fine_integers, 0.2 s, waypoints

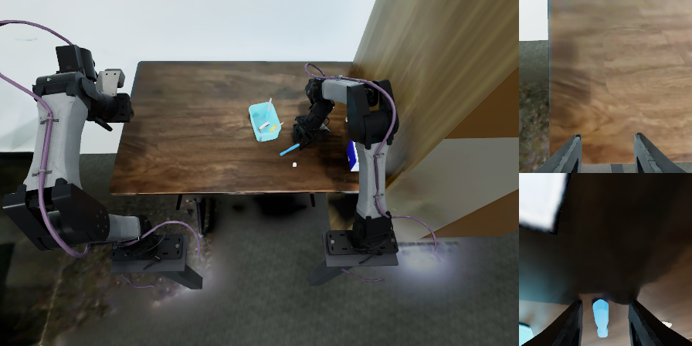R 362 -164 14, -23 36 -90, -86 -51 2, 30. L 309 347 260, 49 -3 -87, -2 -100 2, 34. Camera -197 1 867, 46 -2 -89, -3 -100 1
36177,-16352,1447,-25063,14271,5774,3034,30866,34693,25987,30142,-168,7979,3375

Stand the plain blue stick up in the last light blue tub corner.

36462,-16340,1248,-25054,14233,5640,2566,30876,34686,26000,30137,-171,7980,3378
